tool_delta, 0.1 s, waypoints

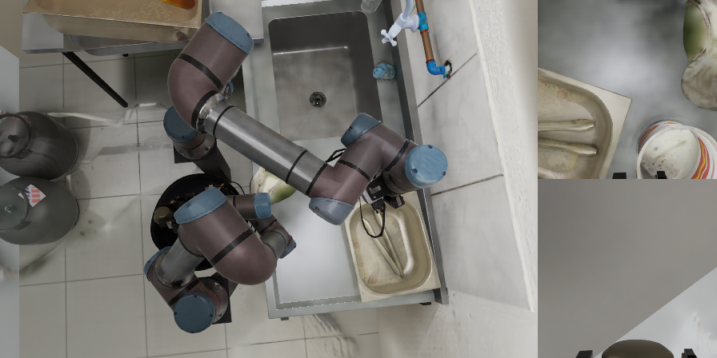R -315 1103 60, -99 0 -10, -8 60 79, 60. L 288 976 128, 0 100 0, -47 0 88, 20. Camera 1343, 0 99 15, 100 0 0

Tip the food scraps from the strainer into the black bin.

R500500500500500436460 L500500501500500501501
